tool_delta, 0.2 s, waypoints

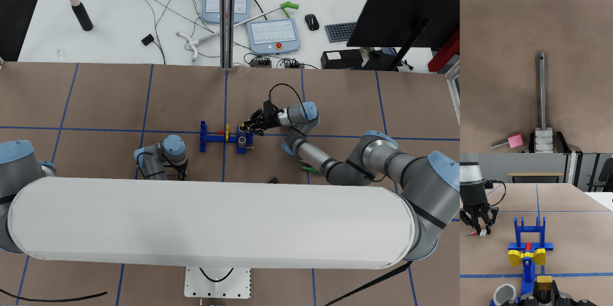R 94 1404 744, -85 53 4, 4 -1 100, 20. L -194 1490 545, 1 100 0, -7 0 100, 32. Camera 1505, 1 92 40, 100 -1 0

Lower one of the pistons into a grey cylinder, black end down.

R492500506500500500480 L500500500500500500501
